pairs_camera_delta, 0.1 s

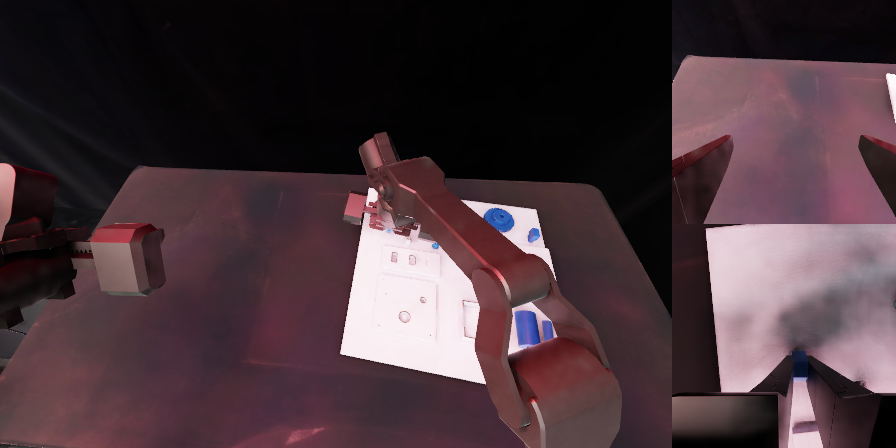R 117 1 617, 13 22 97, 96 23 -18, 6. L -249 14 327, 6 -26 97, 100 1 -6, 86. Camera 545, -3 -56 -83

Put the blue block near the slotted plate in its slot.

R: position x=+0 y=-2 z=-4 grip=-6
